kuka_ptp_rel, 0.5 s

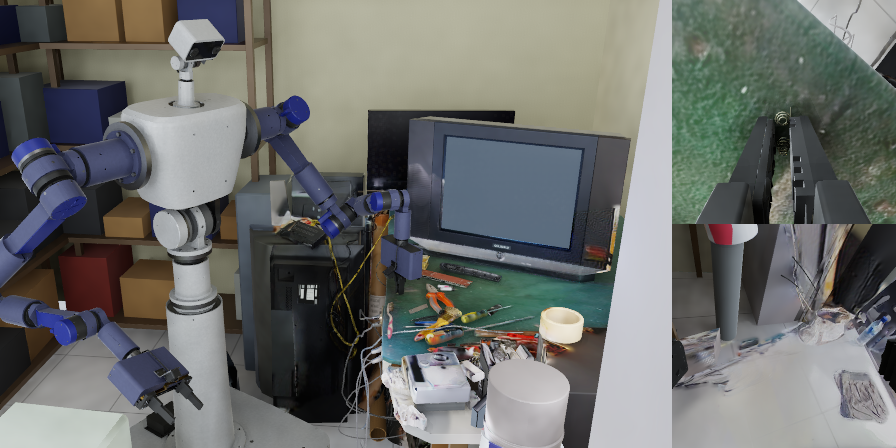R joints -127 67 108 -137 24 34 -11, 396 -417 53, 89 3 -46, 16 -95 26, 82. L joints 51 73 -56 -94 -33 112 76, 421 396 14, -1 1 -100, -92 38 1, 6. Base. Camera 1307 -1142 864, -55 76 -34, 81 59 0

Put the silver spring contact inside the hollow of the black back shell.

L: PTP_REL {A1 -2.13, A2 0.23, A3 -0.90, A4 -2.07, A5 -1.52, A6 4.09, A7 -0.98}
L: GRIP(0.9)
